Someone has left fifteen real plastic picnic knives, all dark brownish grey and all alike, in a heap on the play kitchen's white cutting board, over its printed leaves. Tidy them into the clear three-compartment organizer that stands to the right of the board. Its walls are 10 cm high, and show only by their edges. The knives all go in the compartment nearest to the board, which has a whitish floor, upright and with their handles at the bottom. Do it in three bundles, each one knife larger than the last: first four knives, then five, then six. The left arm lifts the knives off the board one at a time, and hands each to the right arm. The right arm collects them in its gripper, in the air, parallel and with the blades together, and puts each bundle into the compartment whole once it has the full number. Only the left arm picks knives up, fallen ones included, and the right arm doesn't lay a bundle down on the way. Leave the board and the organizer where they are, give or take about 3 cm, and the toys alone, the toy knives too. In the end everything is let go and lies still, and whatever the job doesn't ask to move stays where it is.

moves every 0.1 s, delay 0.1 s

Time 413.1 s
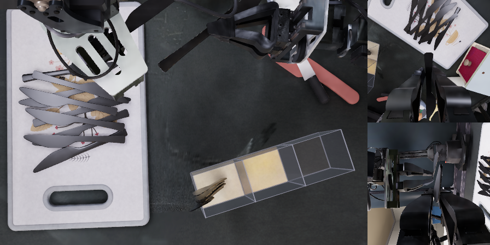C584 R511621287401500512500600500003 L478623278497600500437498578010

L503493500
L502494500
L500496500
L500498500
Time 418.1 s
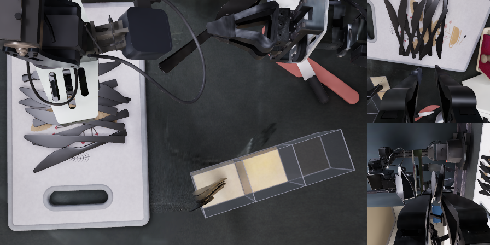C584 R511621287401500511500600500006 L470640275500600501481499598019

L469533507500513501500
L470532507499512501500
L472535507500512501500
L474536506500512501500
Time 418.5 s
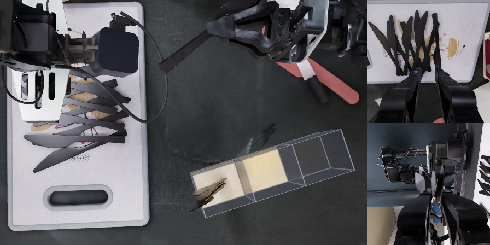C584 R511621287401500511500600500006 L461650277501600501498499600019

L476534505500511501500
L482525504499507502500
L487522503499507502500
L489523502500508502500
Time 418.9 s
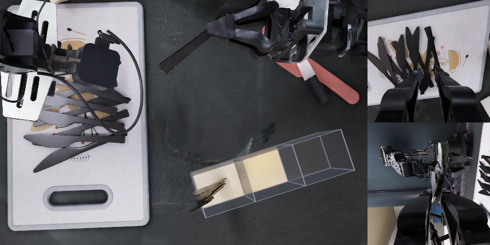C584 R511621287401500511500600500006 L455659278502600501512499599019

L490523501500508502500
L490521501500507503500
L492518500500506503500
L492515500500503503500
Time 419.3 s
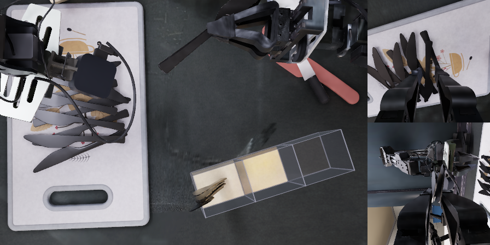C584 R511621287401500511500600500006 L454664279502600501522498597019

L492514500500501503500
L493514500
L492515500499500503500
L493515499499500503500
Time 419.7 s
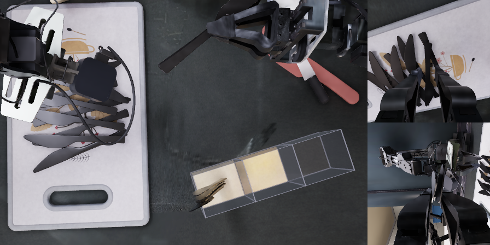C584 R511621287401500511500600500006 L454667279503600501524498597019

L493513500499500503500
L493510500500499503500
L492508501500499503500
L492507500500499503500
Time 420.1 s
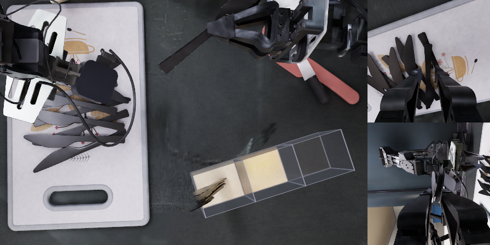C584 R511621287401500511500600500006 L454669279503600501525498597019

L492507500500499503500
L493507500
L494505500
L496503500
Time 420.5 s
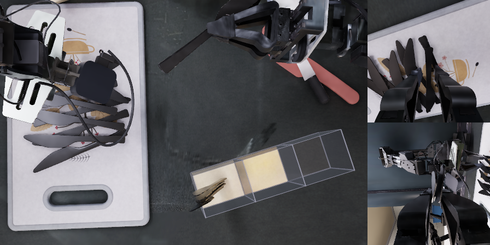C584 R511621287401500511500600500006 L452670279501600501525499597019

L498502500
hold
hold
hold
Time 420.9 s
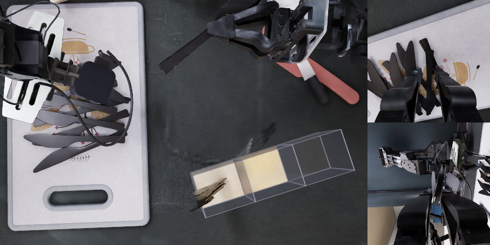C584 R511621287401500511500600500006 L452671279500600501525499597019

hold
L500504500
L500509501
L500508501
L500504501
L500501500499500500488
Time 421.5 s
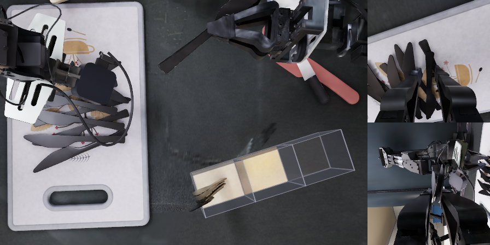C584 R511621287401500511500600500006 L452673279500600501525499597019

L500501500499500500488
L500501500500500500494
hold
hold
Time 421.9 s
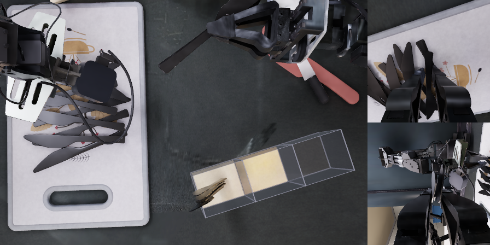C584 R511621287401500511500600500006 L452673279500600501524499597010

hold
L500493499
L499487499
L504473499500493500500
L511461500500485499500
L524453500500481498504
L533449501500480497500
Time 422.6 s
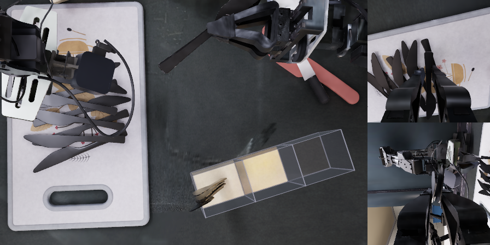C584 R511621287401500511500600500006 L452665279497600501513500599010

L540450501500479497500
L542451501500479497500
L543453501501479498500
L543452502501479498500
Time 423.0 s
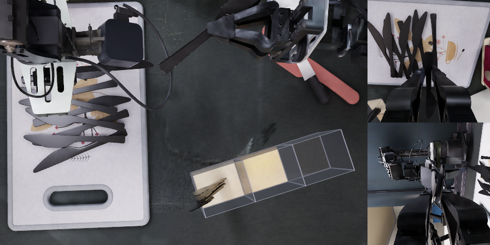C584 R511621287401500511500600500006 L463650279498600500487500599010

L541451501501479498500
L539450500501480497500
L537449499501480497500
L534450498500480498500
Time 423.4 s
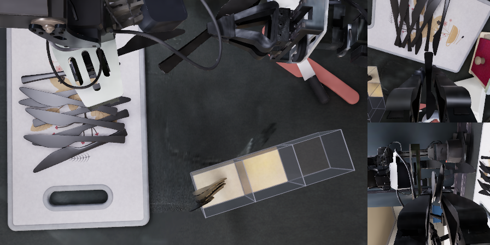C584 R511621287401500511500600500006 L476636279498600500461499592010

L529455498501480498500
L525461497501480497500
L516473498501487497500
L508483499501495497500
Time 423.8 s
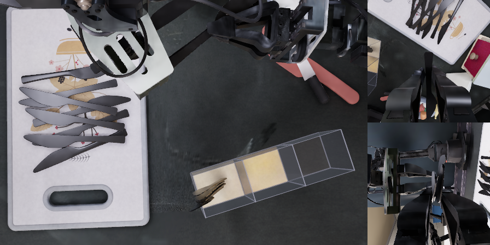C584 R511621287401500511500600500006 L485624279497600500439499579010

L504488499
L503490499
L504490499
L503490499
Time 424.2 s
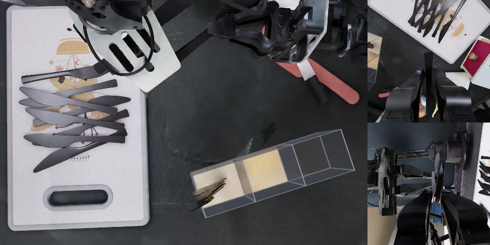C584 R511621287401500511500600500006 L486623279497600500437499578010

L502492499
L501494500
L500495501
L500496500
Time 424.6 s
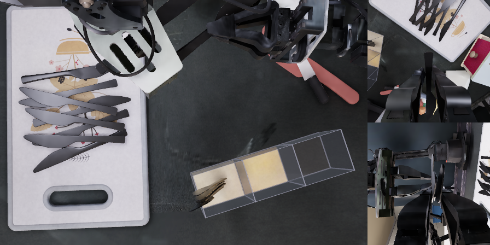C584 R511621287401500511500600500006 L486622279499600500437499578010

L500496500
L500498500
hold
hold
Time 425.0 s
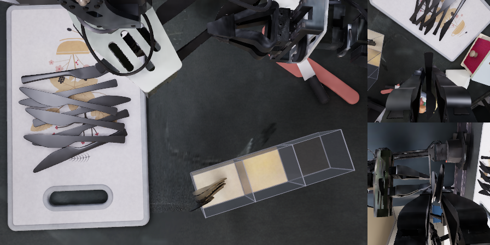C584 R511621287401500511500600500006 L486621279500600500437499578010

hold
hold
R500500500500500500528 L508500500
R500500500500500500528 L517500500
R500500500500500500521 L529503500
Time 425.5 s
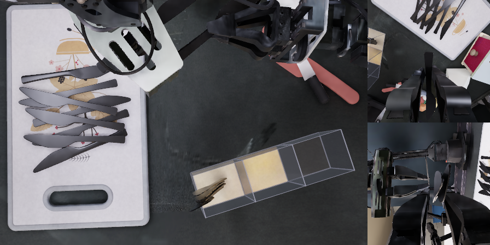C584 R511621287401500511500600500021 L488620279501600501437500578010

L537505499
L528505499
L525505499
L527504499
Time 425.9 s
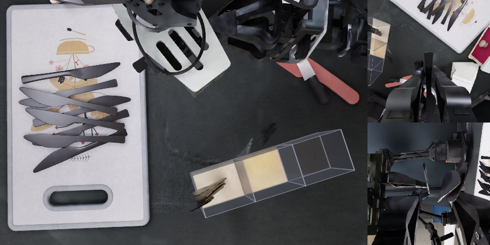C584 R511621287401500511500600500033 L498620279501600501437500577010

L523505499
L517505499
R500501500500500499467 L509504500
R500500500500500500467 L504503500
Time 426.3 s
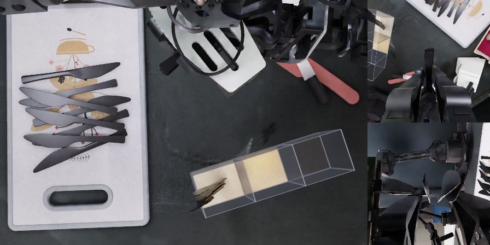C584 R511621287401500511500600500027 L505620279501600501437500577010

R500500500500500500480 L501503500
R499501500500500500491
R499501500500500499491 L501502500
R500502500500500499491 L501502500
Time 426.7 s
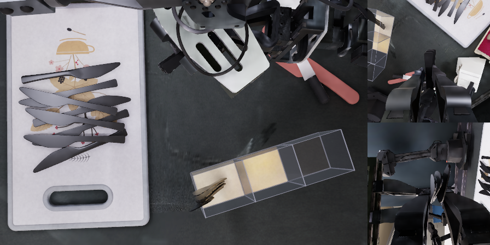C584 R511621287401500511500600500010 L506620279500600501437500577010

L501502500499500500514
L501501500499500500513
L501501501500500500508
hold
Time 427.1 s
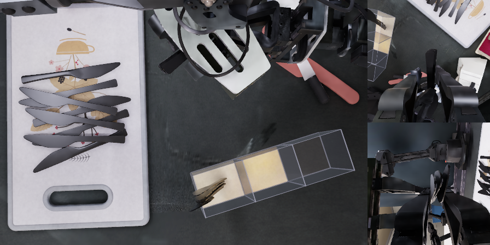C584 R511621287401500511500600500010 L506620278500600500437500577022

hold
hold
L497495499
L495489498
L483486494
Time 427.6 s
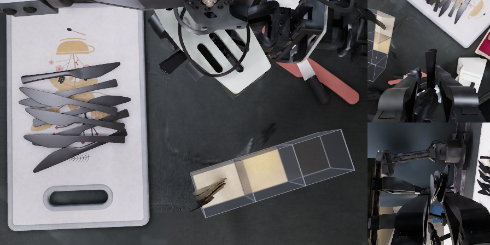C584 R511622287401501511500600500010 L506620278500600500437500577022

L472486491
L464496489500504499500
L461508489500508499500
L460516491500511500500
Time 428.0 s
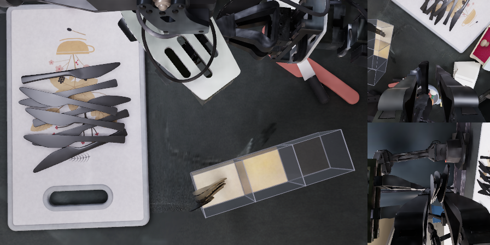C584 R511622287401501511500600500010 L497618276500600500439500579022

L473512494500507500500
L474515497500507501500
L470521499500509501500
L465525500500511500500
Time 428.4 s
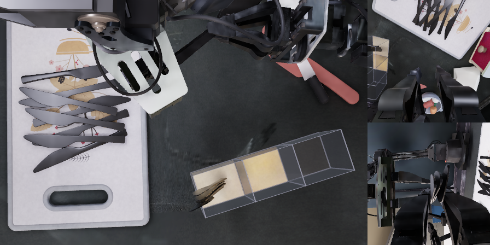C584 R511622287401501511500600500010 L488623275500600500447500585022

L475518499500507500500
L476520501500507501500
L472525503500509501500
L467530504500510501500
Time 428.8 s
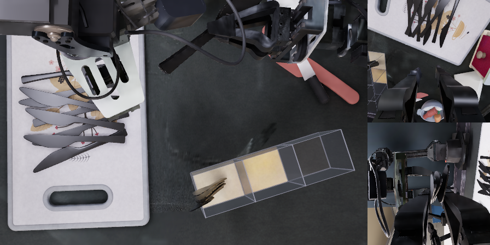C584 R511622287401501511500600500010 L479630275500600500457500590022

L476521503500506501500
L476522505500506501500
L472526507500508501500
L468531508500509501500
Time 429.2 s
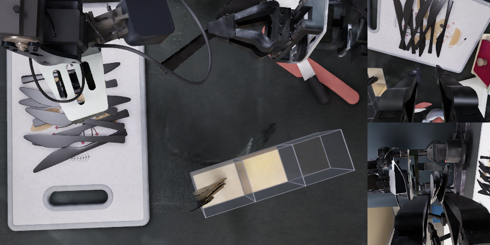C584 R511622287401501511500600500010 L471638276501600500467500595022

L477522506500505501500
L476523506500506502500
L472527507500508502500
L467533508500509502500
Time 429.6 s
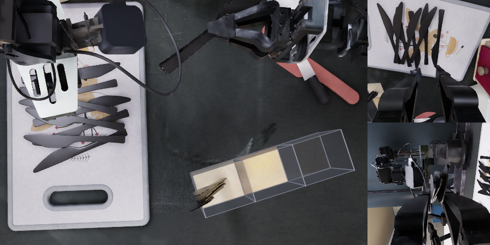C584 R511622287401501511500600500010 L463645277501600501478500597022

L476524506500505502500
L477526505
L476530506
L474533506
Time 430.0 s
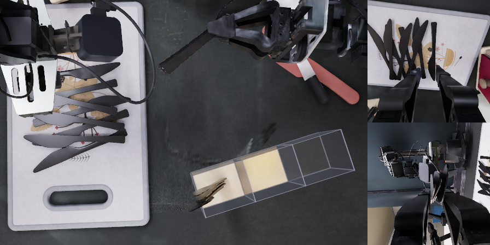C584 R511622287401501511500600500010 L456653279501600501485499599022

L478527505
L483525503
L487524502
L489523502
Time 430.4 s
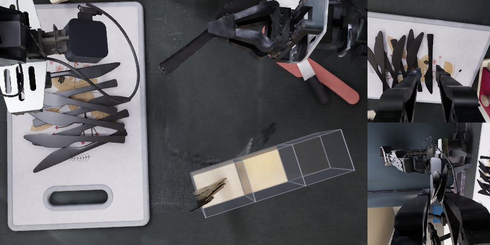C584 R511621287401500511500600500010 L451661280502600501484499599022

L488522502499499503500
L489519502499499503500
L490516501500499503500
L490515500500499503500
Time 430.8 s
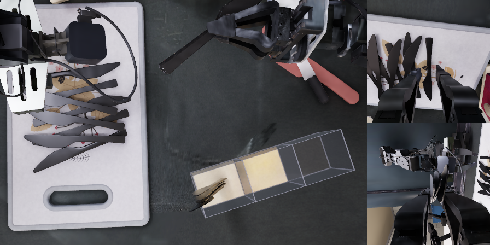C584 R511621287401500511500600500010 L451665281503600501485500599022

L491514500500499503500
L491515500499499503500
L491515500499499503500
L491513500500499504500
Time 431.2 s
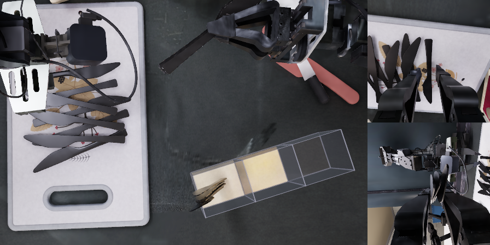C584 R511621287401500511500600500010 L451668281503600501485500599022

L490511500500499504500
L491508500500499503500
L491508500499499503500
L491507500499499503500
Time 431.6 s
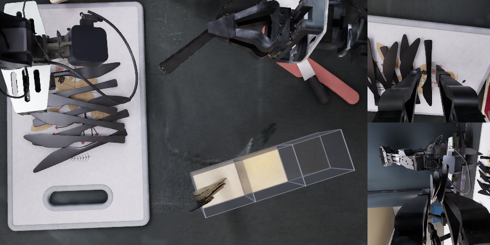C584 R511621287401500511500600500010 L451669281503600501485500599022

L491507499500499504500
L493506500500499503500
L495504500
L497502500
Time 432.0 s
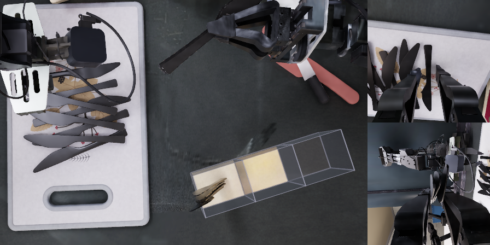C584 R511621287401500511500600500010 L449671281500600501484499599022

hold
hold
hold
L500506500
L501512500
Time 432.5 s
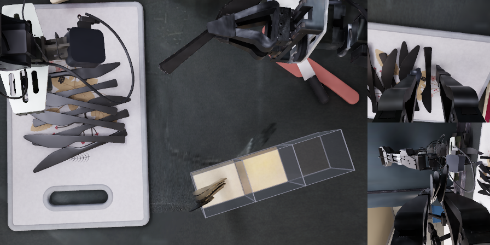C584 R511621287401500511500600500010 L448671281500600500484499599022

L500510500
L500505500
L500501500500500500485
L500501500500500500485
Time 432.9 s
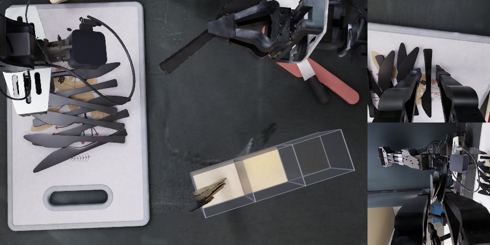C584 R511621287401500511500600500010 L448674281500600501484499599018

L500501500500500500493
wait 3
L500494499
L500487499
L504473500500496500500
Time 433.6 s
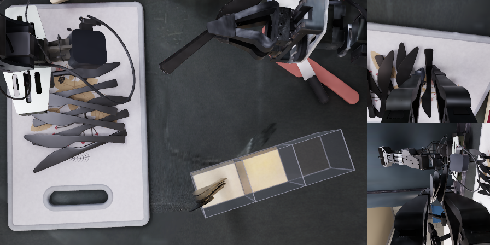C584 R511621287401500511500600500010 L448673281499600501484499599010

L511462500500492499500
L526453500500489497500
L536449500500489497500
L545449500500489497500
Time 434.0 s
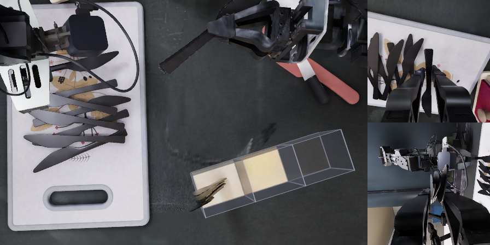C584 R511621287401500511500600500010 L451662281498600500473499596010

L548451500501489498500
L548452499501489499500
L547451498501490498500
L545450496500490498500
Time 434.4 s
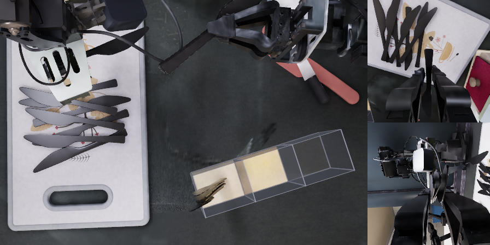C584 R511621287401500511500600500010 L466647281498600500458499591010

L543448496500490498500
L539448495500490498500
L535449495501490498500
L529455495501490498500
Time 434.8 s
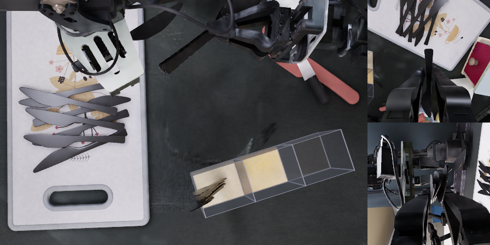C584 R511621287401500511500600500010 L479632281498600499446499584010

L524461495501490498500
L515473496501494497500
L507483497501498497500
L504489498
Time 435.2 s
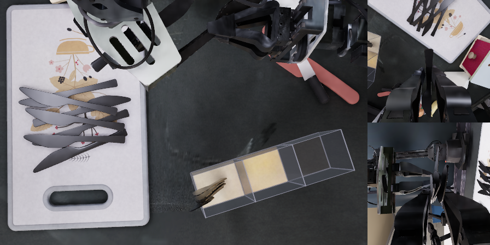C584 R511621287401500511500600500010 L486623280497600500436499577010

L503490498
L503490498
L503490498
L502492499
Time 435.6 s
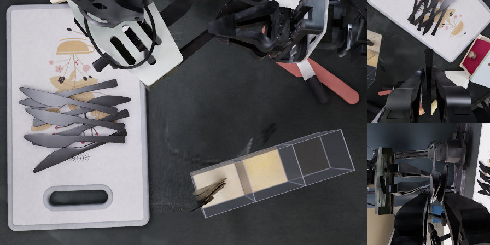C584 R511621287401500511500600500010 L486622280498600500436499577010

L501494500
L500496500
L500497500
L500497500
L500498500
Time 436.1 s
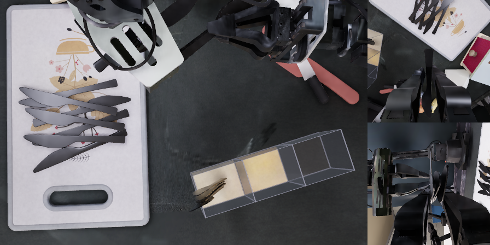C584 R511621287401500511500600500010 L487621280499600500437499577010

hold
hold
hold
hold
R500500500500500500528 L508500500
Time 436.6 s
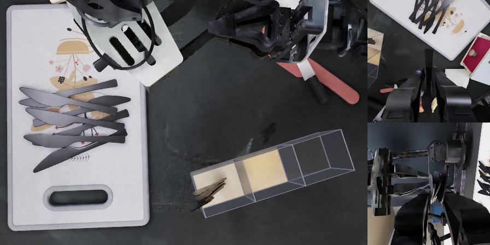C584 R511621287401500511500600500010 L487620280500600500437500577010

R500500500500500500528 L517500500
R500500500500500500522 L529503500
L537505500
L528506500
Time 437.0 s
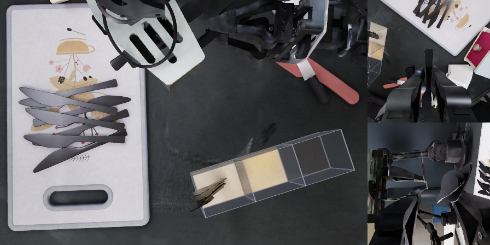C584 R511621287401500511500600500037 L494619280501600500437501577010

L524506500
L526504500
L523505500
L517505500
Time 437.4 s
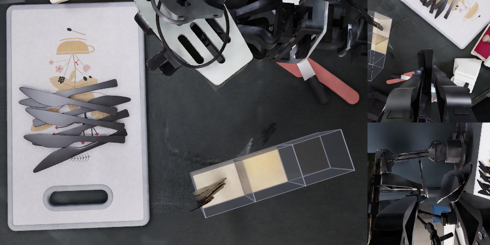C584 R511621287401500511500600500037 L503619280501600500436500577010

R500500500500500500463 L508505500
R500500500500500500463 L503504500
R500500500500500500476 L501504500
R500501500500500500487 L501502500
